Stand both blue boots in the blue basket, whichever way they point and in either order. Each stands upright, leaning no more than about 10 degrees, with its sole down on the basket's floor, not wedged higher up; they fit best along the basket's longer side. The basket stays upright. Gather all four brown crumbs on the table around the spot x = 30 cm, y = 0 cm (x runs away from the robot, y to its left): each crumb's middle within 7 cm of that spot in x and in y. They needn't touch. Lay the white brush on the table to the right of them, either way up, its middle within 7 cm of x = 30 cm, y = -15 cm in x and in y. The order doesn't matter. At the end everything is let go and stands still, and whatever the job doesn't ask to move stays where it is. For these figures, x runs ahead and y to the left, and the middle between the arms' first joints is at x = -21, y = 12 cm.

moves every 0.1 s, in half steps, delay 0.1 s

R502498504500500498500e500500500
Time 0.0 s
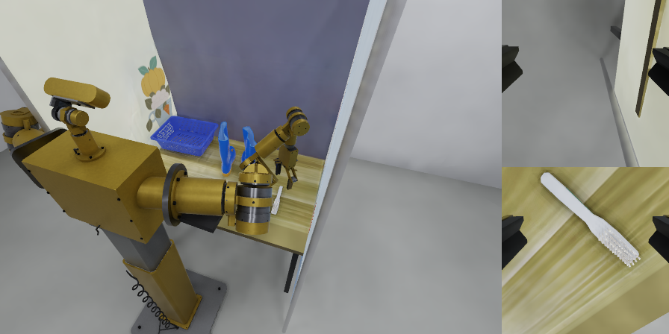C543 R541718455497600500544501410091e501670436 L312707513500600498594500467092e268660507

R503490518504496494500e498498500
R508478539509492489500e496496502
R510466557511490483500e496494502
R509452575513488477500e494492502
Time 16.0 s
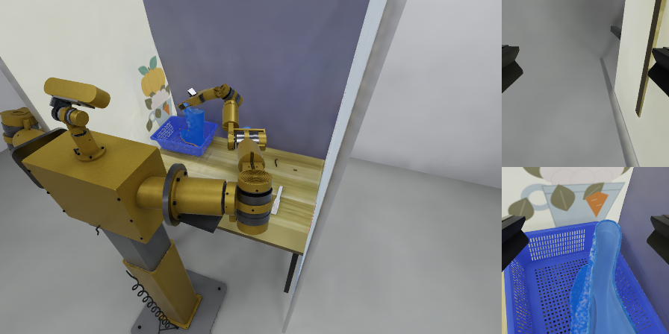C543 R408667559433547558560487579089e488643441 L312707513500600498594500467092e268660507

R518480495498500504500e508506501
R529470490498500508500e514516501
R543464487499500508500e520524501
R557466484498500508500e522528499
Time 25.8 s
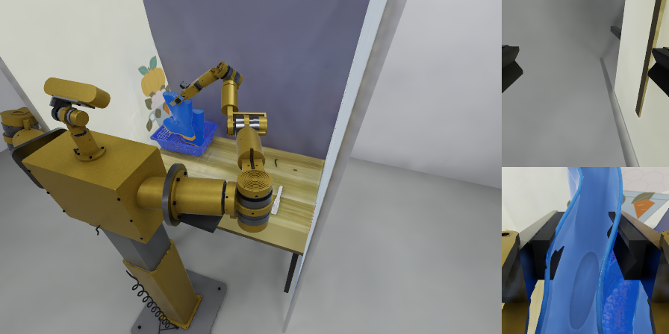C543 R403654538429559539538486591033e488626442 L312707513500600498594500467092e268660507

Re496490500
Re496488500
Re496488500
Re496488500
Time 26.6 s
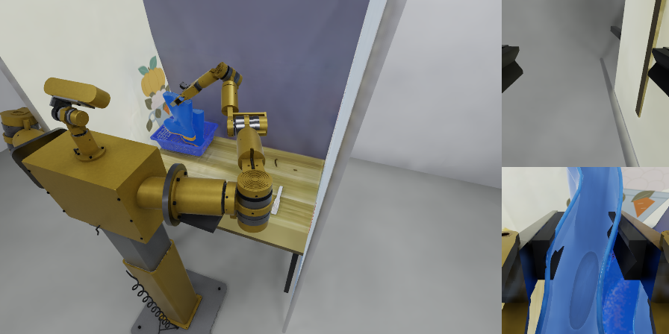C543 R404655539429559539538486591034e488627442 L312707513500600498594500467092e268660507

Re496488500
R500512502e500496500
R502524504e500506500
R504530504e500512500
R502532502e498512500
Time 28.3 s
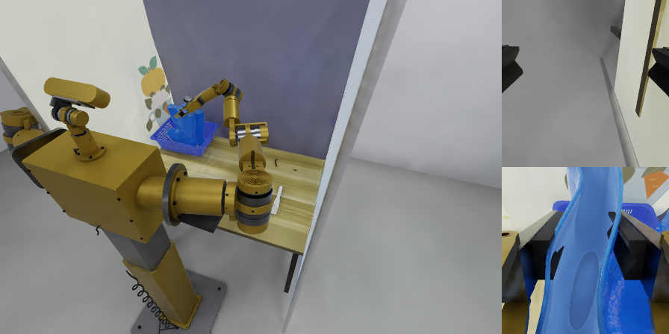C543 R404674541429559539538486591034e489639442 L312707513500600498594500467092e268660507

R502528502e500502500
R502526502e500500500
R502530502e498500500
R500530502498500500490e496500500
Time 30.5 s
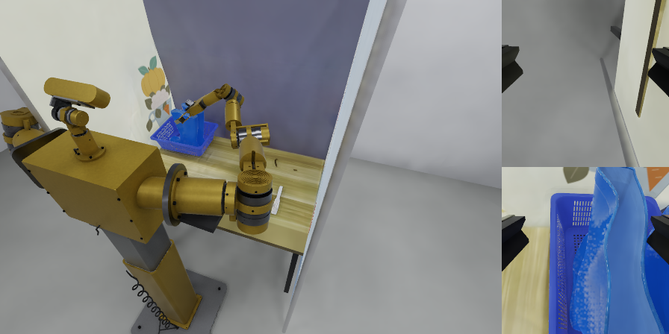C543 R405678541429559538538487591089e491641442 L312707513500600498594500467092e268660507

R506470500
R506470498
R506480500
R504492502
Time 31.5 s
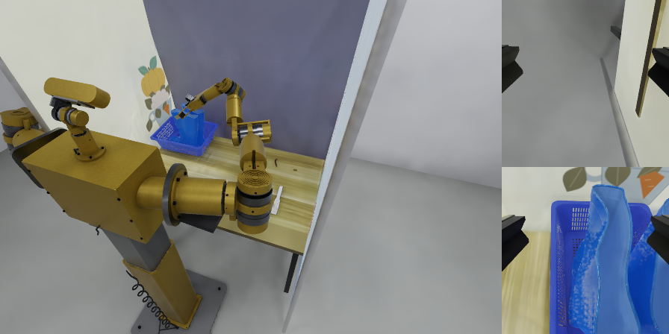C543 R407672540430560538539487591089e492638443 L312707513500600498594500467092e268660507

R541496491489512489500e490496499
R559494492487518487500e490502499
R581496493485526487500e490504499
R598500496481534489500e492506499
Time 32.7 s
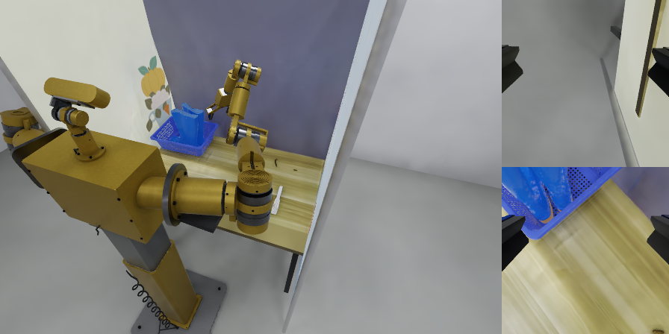C543 R459675534469585543585505552089e488638443 L312707513500600498594500467092e268660507

hold
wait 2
R535528510494510500500e512506503
R633604524482532497500e544520507
R744686515468554492500e580542509
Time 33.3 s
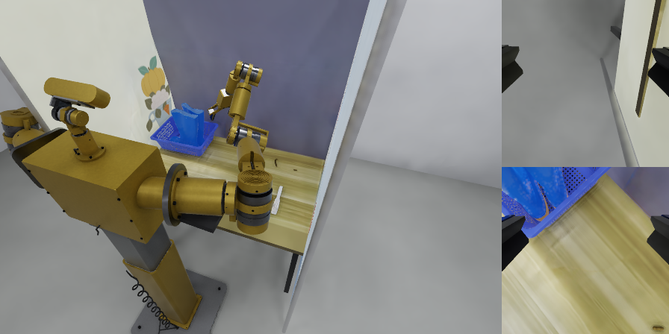C543 R466680536472587541588506546089e490639443 L312707513500600498594500467092e268660507

R666630498476536495500e556528506
R686646468474538492500e566532500
R767704433465552484500e592544496
R672634441477532491500e563532494
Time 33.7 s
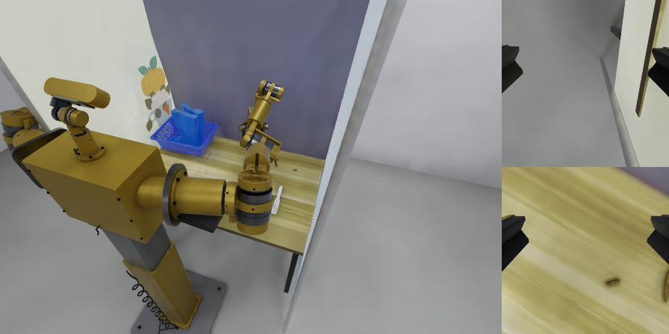C543 R511715533491595529599505513089e503645444 L312707513500600498594500467092e268660507

R626598436482522493500e549526493
R620590439485522491500e545520493
R562548464490512497500e528510496
R510508493
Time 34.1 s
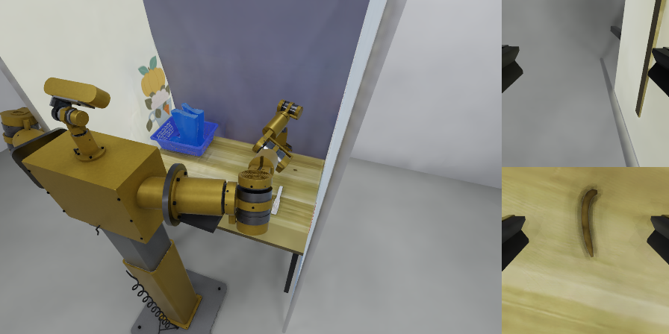C543 R539737520501599516600500495089e514651442 L312707513500600498594500467092e268660507

R502496500
hold
hold
hold
R498512504500500498460
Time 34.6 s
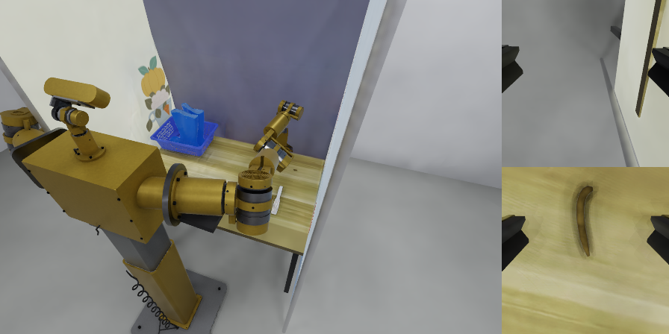C543 R540738520501599516600500494089e515651442 L312707513500600498594500467092e268660507

R496522506502500498460
R494524504502498500462
R494524502500500500481
R496518500
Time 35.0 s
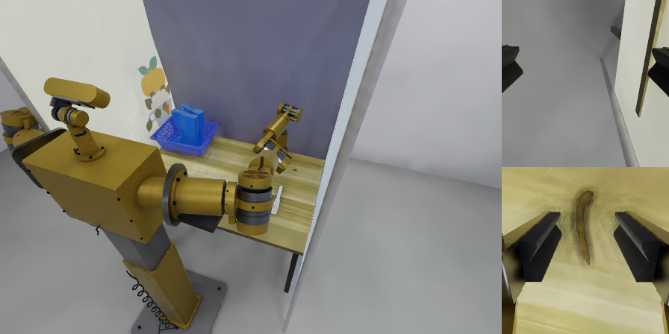C543 R539741522502599517600499494042e515652442 L312707513500600498594500467092e268660507

R498510500
R498508500
R500502500500500500465
R500494500500500500465
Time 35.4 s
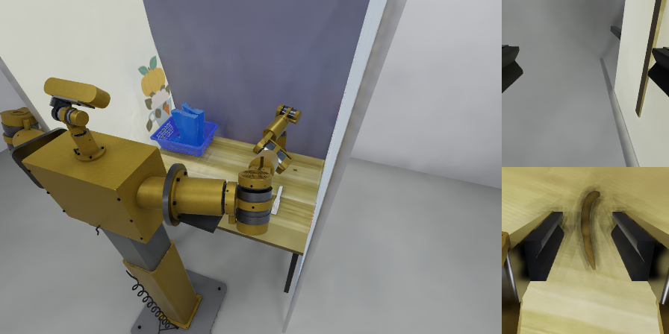C543 R539743522502599517600499494034e515653442 L312707513500600498594500467092e268660507

R500496500500500500478
R500498500500500500494
R500488500500500500494
R500476500500498500494
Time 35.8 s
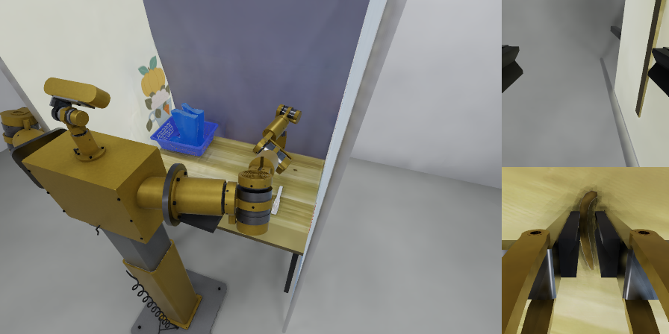C543 R539743522502599517600499494012e515652442 L312707513500600498594500467092e268660507

R500470500
R500470502
R500472502
R500480502
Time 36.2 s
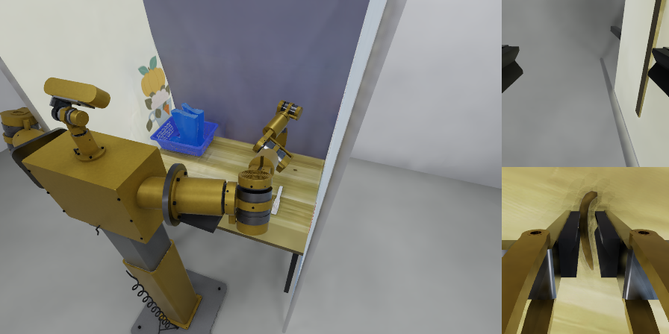C543 R539737521502599517600499494012e515651442 L312707513500600498594500467092e268660507

R500492502
hold
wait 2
R490502499500502500490e496502500
R468504496498504500490e482514497
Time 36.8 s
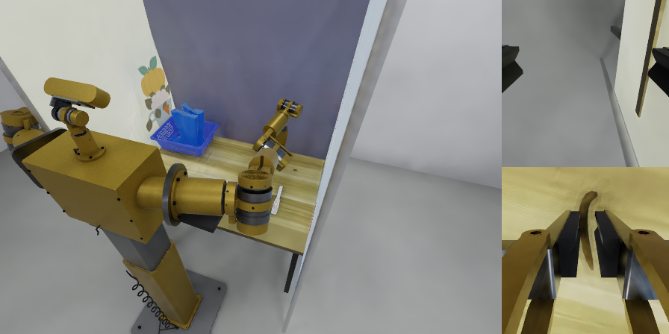C543 R539735522502599517600499494012e514650443 L312707513500600498594500467092e268660507

R438508492496506498490e466526496
R405512486496508498490e450540491
R373514480496506498490e439550484
R350516471496502498490e433552478
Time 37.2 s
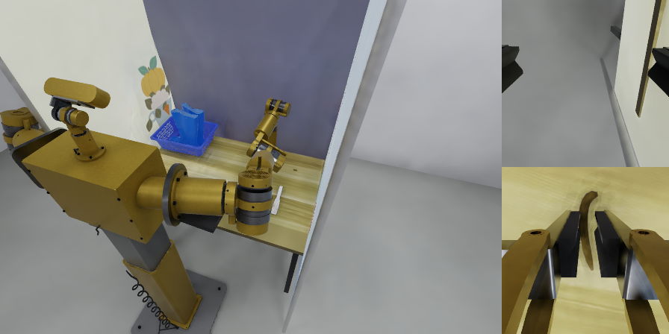C543 R523736520504599515599498487012e506656441 L312707513500600498594500467092e268660507

R332514459e430554474
R325512449e432550470
R331510439498496502490e440542468
R352506439498494504490e450530473
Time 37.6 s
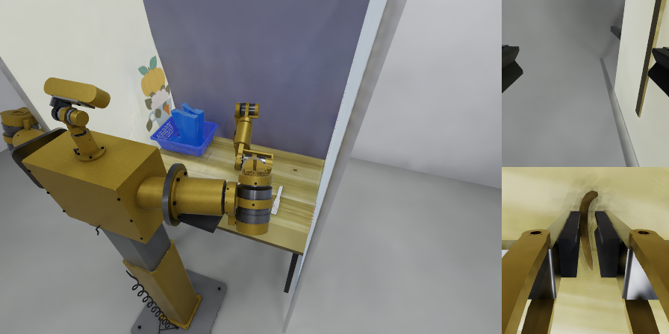C543 R488738510504599513599498486012e493667435 L312707513500600498594500467092e268660507

R385504447498494502490e461524478
R432502466e477514487
R475500486e490506493
R496502498
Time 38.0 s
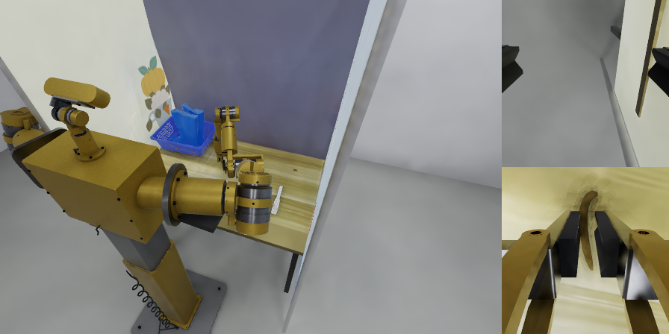C543 R468738501502599512599499489012e486671431 L312707513500600498594500467092e268660507

hold
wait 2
R498510498
R500518498
R500520498
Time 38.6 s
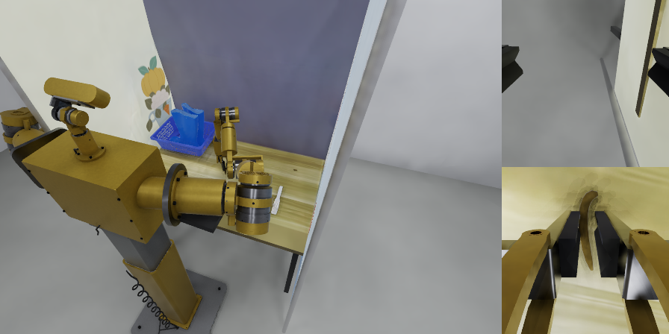C543 R467740501502599512599500489012e486672431 L312707513500600498594500467092e268660507

R500516500
R500508500500498500515e512502501
R500502500500498500515e514500503
R506500500500500500513
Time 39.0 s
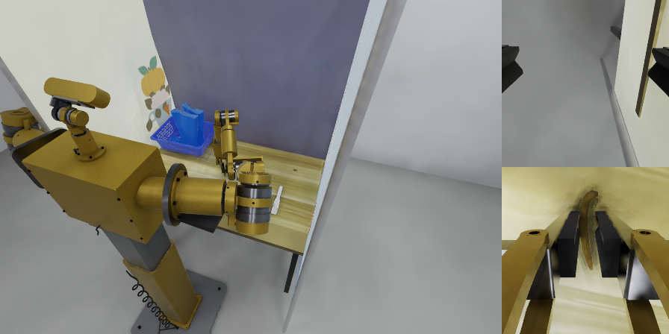C543 R466743500501599511599500490018e486673430 L312707513500600498594500467092e268660507

hold
hold
hold
hold
R500488500500500500515
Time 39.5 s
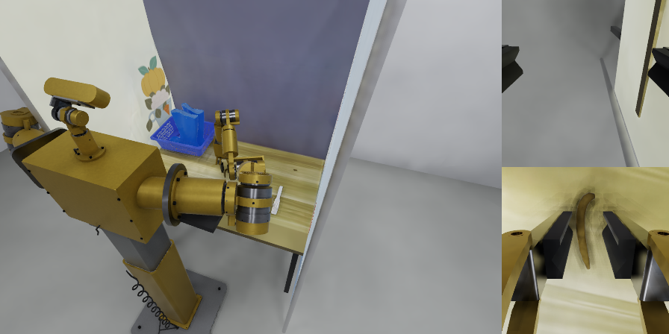C543 R467742501501599512599500490025e487673431 L312707513500600498594500467092e268660507

R500476500500500500515
R500470502500500500510
R500470502
R500470502
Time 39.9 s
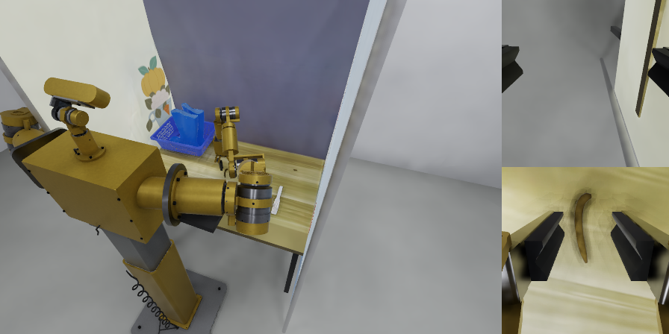C543 R467738500502599511599500490039e487671432 L312707513500600498594500467092e268660507

R500480502
R500492502
Re512498503
Re512498503
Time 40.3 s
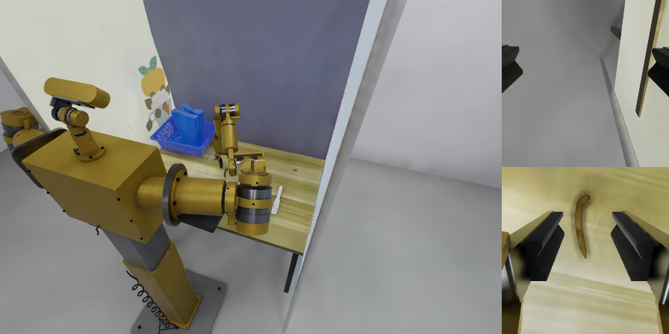C543 R467735500501599511599500490039e487669433 L312707513500600498594500467092e268660507

R504498502
hold
hold
hold
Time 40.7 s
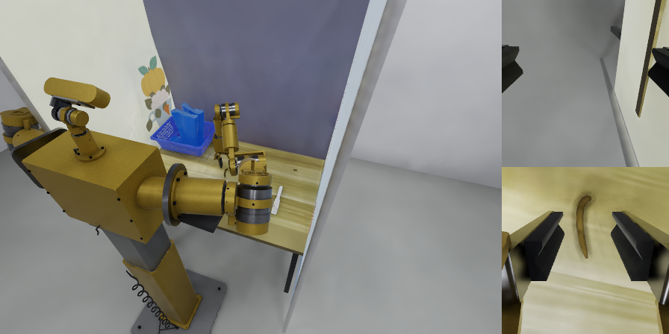C543 R467734501501599512599500490039e488669433 L312707513500600498594500467092e268660507

hold
hold
hold
R525502514500512500500e508496504
R587504546500544498500e523478517
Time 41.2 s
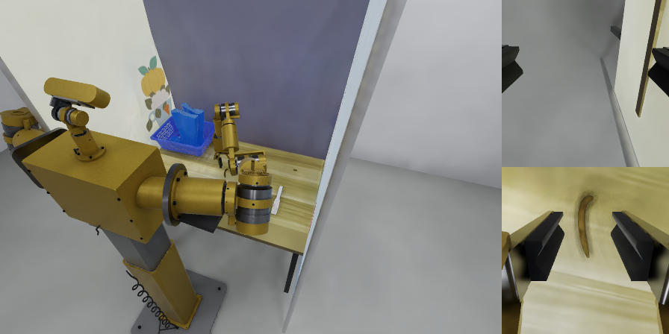C543 R468735501501599511599500488039e489668434 L312707513500600498594500467092e268660507

R654506568502574498500e542458529
R688506564502586500500e558446534
R684508544500584502500e560438532
R645504525500568504500e553440525
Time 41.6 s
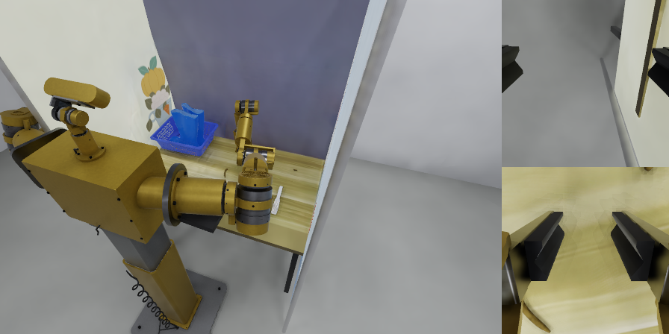C543 R500737513508599510578499438039e497660439 L312707513500600498594500467092e268660507

R583500511500540504500e535460514
R530496504500514502500e516484505
R506496500
hold
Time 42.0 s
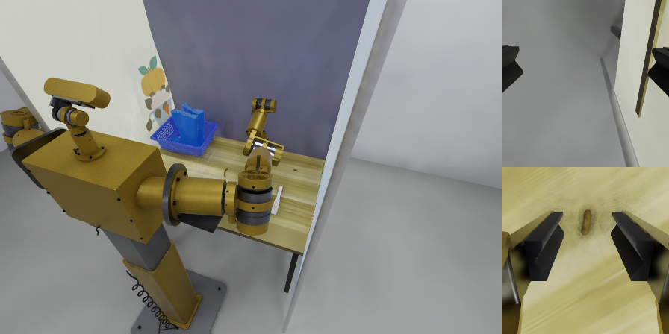C543 R516737516509599507560501420039e504652442 L312707513500600498594500467092e268660507

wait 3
R498514500
R500524500
R500526498500500504500
R500524498
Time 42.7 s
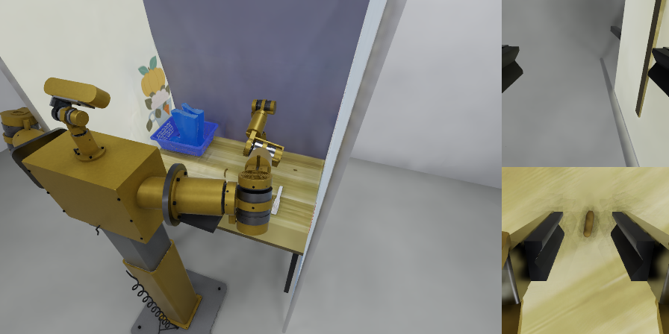C543 R516739516508599508560501420039e504653442 L312707513500600498594500467092e268660507

R502522496
R500514498
R500508498
R500500500500500500466
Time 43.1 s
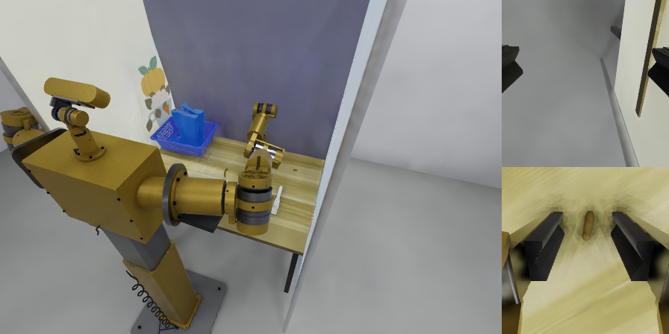C543 R516743516507599508560502420039e505655441 L312707513500600498594500467092e268660507

R500494500500500500466
R500494500500500500478
hold
R500488500
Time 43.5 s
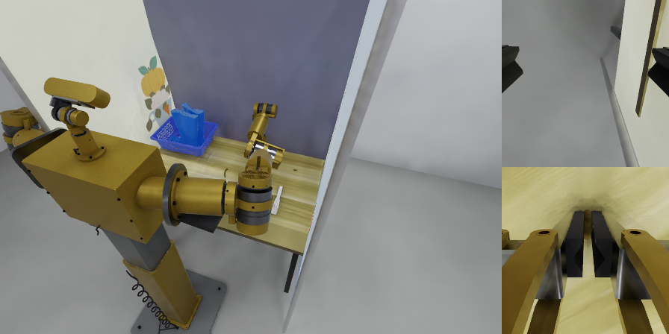C543 R516743516507599507560502420006e505655441 L312707513500600498594500467092e268660507

R500476500
R500472502
R500470502
R500470502
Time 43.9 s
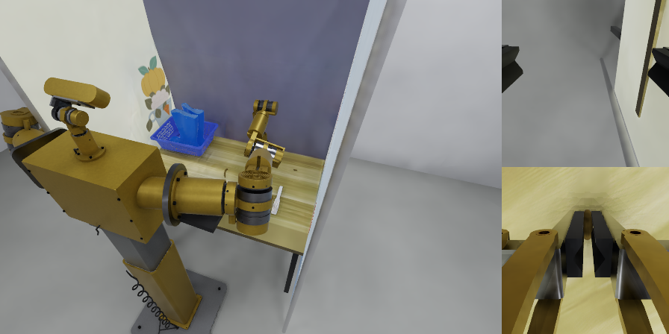C543 R516739516507599507559502419006e505654442 L312707513500600498594500467092e268660507

R500480502
R500492502
hold
hold
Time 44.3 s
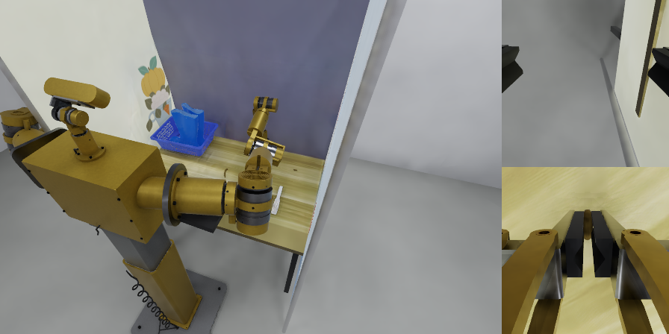C543 R516735516507599508559502419006e504653442 L312707513500600498594500467092e268660507

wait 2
R453508487496500502500e482510497
R345520450492496507500e437542482
R265524413489490511500e406570466
R299524413489490509500e420556467
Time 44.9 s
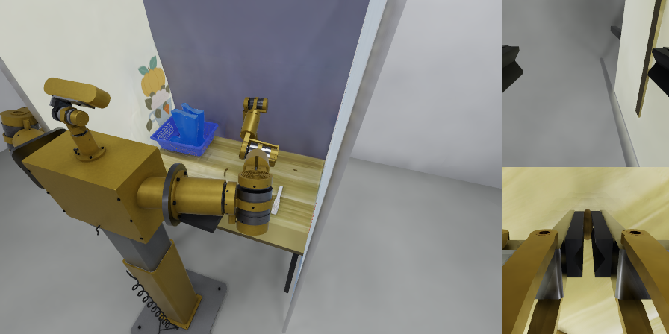C543 R495736509503600504560501420006e498656440 L312707513500600498594500467092e268660507

R410512458496492504500e463522484
R481504491
hold
hold
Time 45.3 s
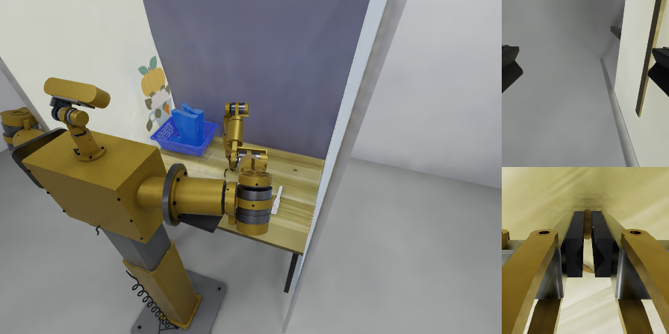C543 R476739501500600501563501422006e489663436 L312707513500600498594500467092e268660507

hold
R502510500
R502518500
R500520498
R500516498
